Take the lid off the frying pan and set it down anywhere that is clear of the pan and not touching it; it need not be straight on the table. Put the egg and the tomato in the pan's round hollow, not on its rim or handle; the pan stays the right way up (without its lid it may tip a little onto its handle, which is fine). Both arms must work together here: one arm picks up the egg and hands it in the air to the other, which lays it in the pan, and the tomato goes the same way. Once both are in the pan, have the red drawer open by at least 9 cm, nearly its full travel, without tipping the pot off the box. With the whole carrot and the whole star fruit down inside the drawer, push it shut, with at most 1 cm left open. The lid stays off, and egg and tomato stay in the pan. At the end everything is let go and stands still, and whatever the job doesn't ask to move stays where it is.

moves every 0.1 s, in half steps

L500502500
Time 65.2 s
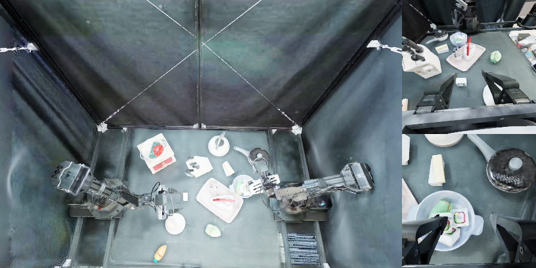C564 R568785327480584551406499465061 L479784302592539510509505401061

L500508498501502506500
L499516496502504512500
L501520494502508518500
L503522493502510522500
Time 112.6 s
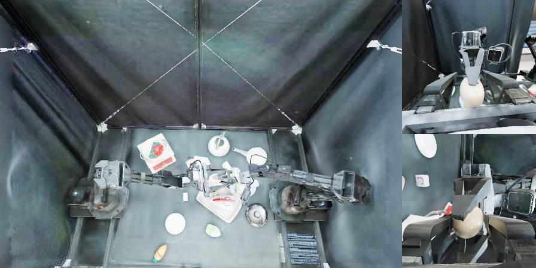C564 R515751319407535490535594502041 L531747321597479506507501400061

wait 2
L485504499
L473508499
L446512496
L427520494
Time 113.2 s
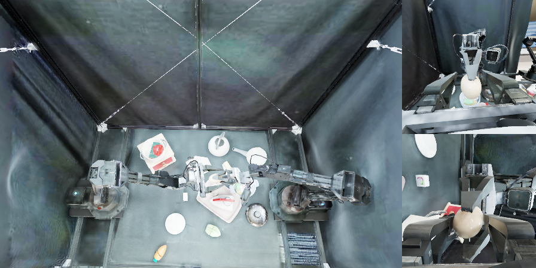C564 R515751319407535490535594502041 L525746320597478506507501400061

L430520496
L436524498
L443524499
L451524498
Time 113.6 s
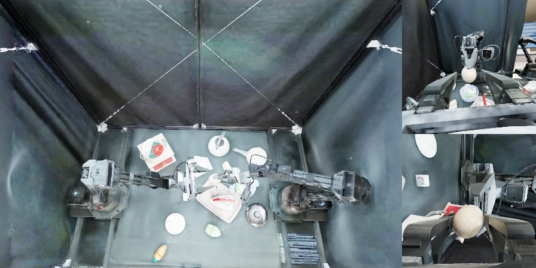C564 R515751319407535490535594502041 L515748319597477506506501400061

L459522500
L465522501
L471520500
L476522503
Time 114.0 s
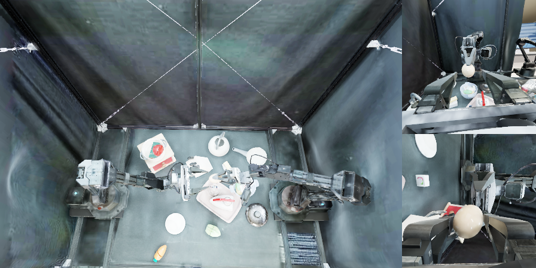C564 R515752319407535490535594502041 L509748319597477506506500400061

L478520502
L478520502
L480522502
L482520502
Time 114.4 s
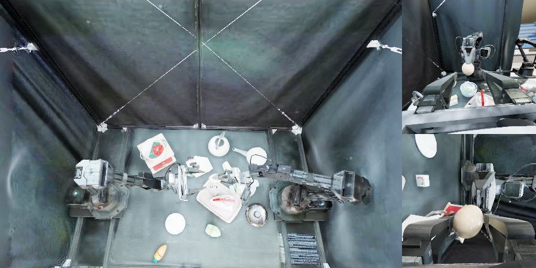C564 R515752319407535490535594502041 L506749318597477506506500400061

L488522502
L492520502
L495520503
L495520503
L496520503
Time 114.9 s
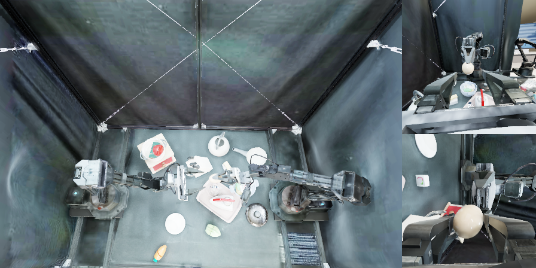C564 R515751319407535490535594502041 L506749318597477506506500400061

L497520505
L499516504
L498514502
L499512504
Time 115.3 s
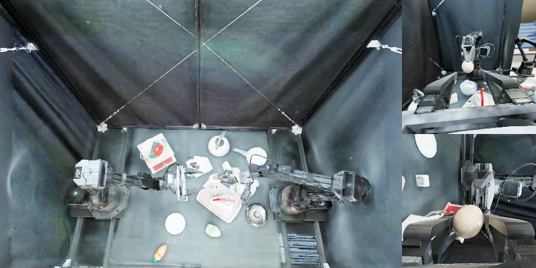C564 R515751319407535490535594502041 L505750318597478506506500400061

L501510504
L501508504
L500506502
hold
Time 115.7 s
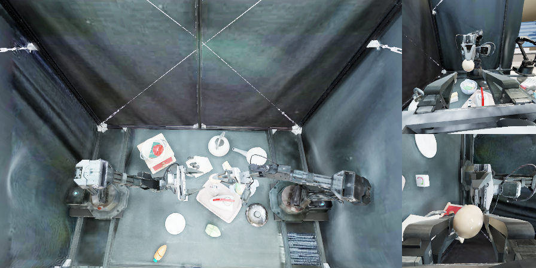C564 R515751319407535490535594502041 L505751319597478506506500400061

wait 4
R500500500502500500490
R498502502506498499490
R498504509512494500490
R494504511520490498490
R491508518526488497490
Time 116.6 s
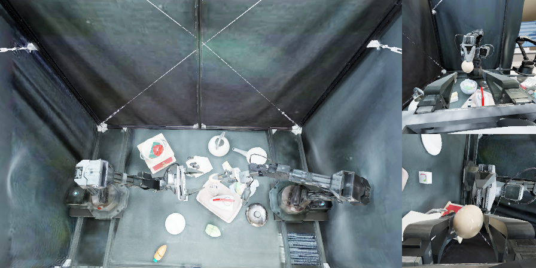C564 R515753320408537489536593511041 L505751319597479506506500400061

R490506522534484497490
R489508527538480498490
R490512531542478498490
R492516534546474495490
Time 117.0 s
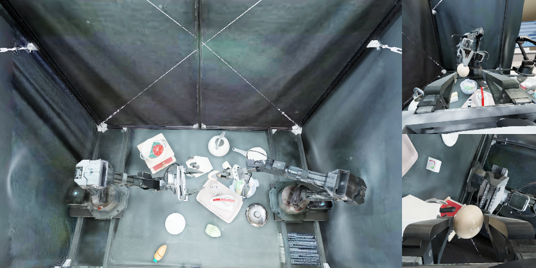C564 R514756324410542487535586537041 L505751319597479506506500400061

R495522538548472495490
R500526541551468492490
R504532542551464492490
R509536545553460491490
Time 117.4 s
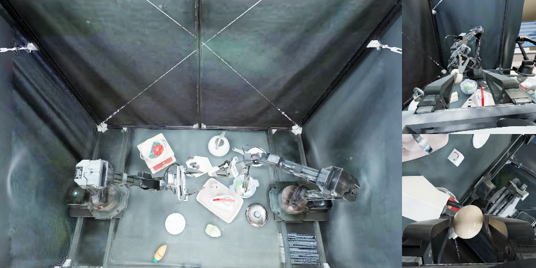C564 R514762331416551483527568568041 L505751319597479506506500400061

R516538548553458491490
R522542551551456490490
R529546551549454490490
R537550552547450491490
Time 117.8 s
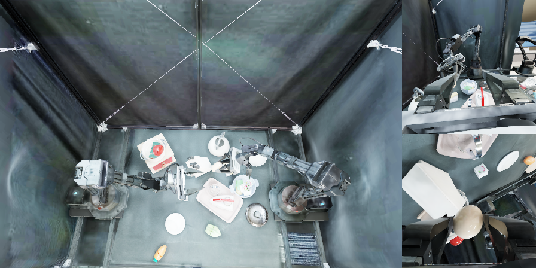C564 R519770339425562477507542590041 L505751319597479506506500400061

R545552552545448491490
R553552551541446492490
R561550551539446490490
R569548550535444491490
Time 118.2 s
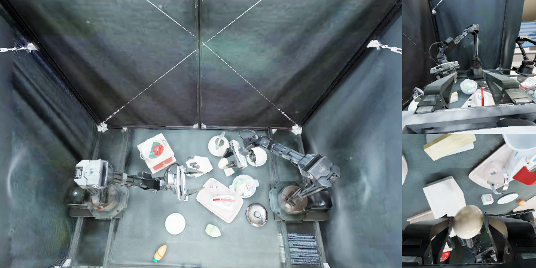C564 R529780347437572470477520595041 L505751319597479506506500400061

R574548546529444494490
R580546543526444495490
R583542541522446496490
R585540536518448496490
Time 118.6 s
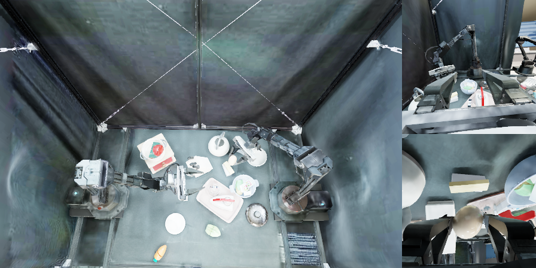C564 R543789353451578461447509584041 L505751319597479506506500400061

R586534532514450499490
R585530528510452500490
R585526526507454503490
R580522523505458503490
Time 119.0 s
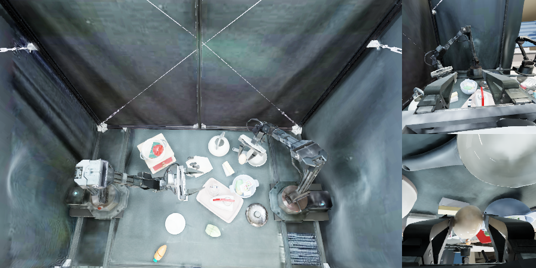C564 R558794357463579451425505566041 L505751319597479506506500400061

R577518519503462504490
R571514517503466504490
R562512514501470504490
R553508512501474504490
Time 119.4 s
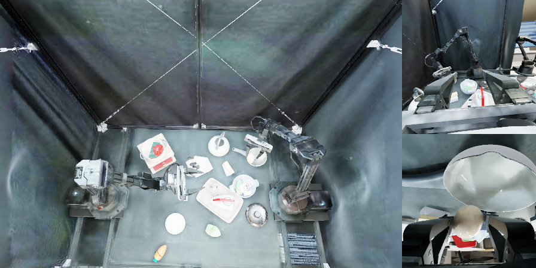C564 R569797359471578444413504550041 L505751319597479506506500400061

R543504510501478504490
R532502508501484504490
R522500508503490504490
R511496506502494502490
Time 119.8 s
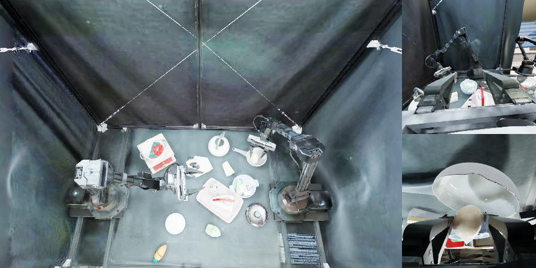C564 R574798360474576441410503543041 L505751319597479506506500400061

R505496505
R503496505
R501496506
R501496506
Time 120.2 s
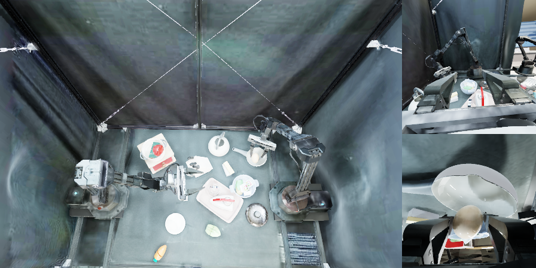C564 R575798360475576441410503543041 L505751319597479506506500400061

R501496504
R500498502
R500498502
hold
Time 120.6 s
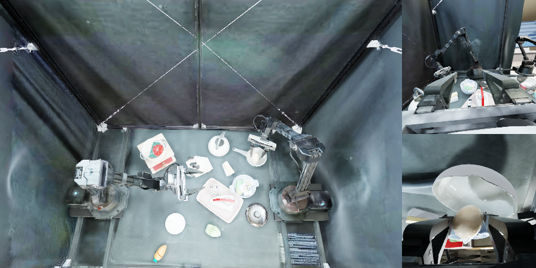C564 R575798360475577441409503542041 L505751319598479506506500400061

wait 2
L500500502
L501502504498500502500
L502500510497498507500
L505502515494498509500
L504498522490498512500
L505492526488496513500
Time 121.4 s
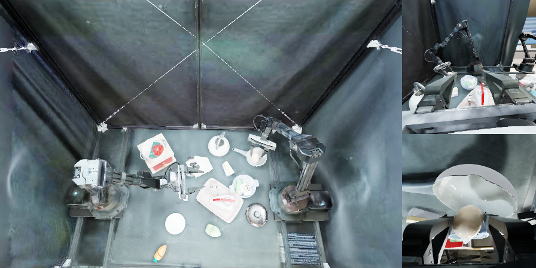C564 R575798360475577441409503542041 L506754321599487508507497400061

L504488530487494515500
L502490532485494517500
L497490537483492518500
L494492542482492520500
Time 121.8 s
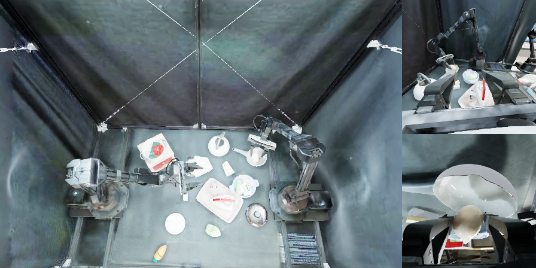C564 R575798360475577441409502542041 L505756326599501512512488401061

L491490545482490522500
L485488548480488524500
L477490547479486527500
L469490549479484527500
